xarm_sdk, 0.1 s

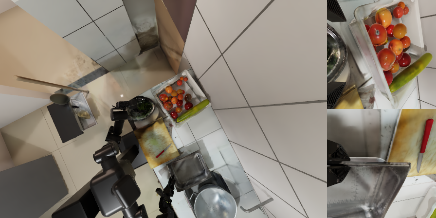R 287 -279 79, 60 40 -69, 77 -5 64, 10. L 369 443 144, 75 -31 -58, -36 -93 2, 103. Camera 458 278 1339, 2 5 -100, 90 -44 0
right.set_servo_cartesian([286.8, -279.0, 79.2, 137.4, -19.5, 103.5])
right.set_gripper_position(80)
left.set_servo_cartesian([369.1, 443.3, 143.7, 177.8, -54.3, -19.4])
left.set_gripper_position(850)

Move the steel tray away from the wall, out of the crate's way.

right.set_servo_cartesian([227.8, -285.6, 72.4, 139.7, -19.3, 103.8])
right.set_gripper_position(0)
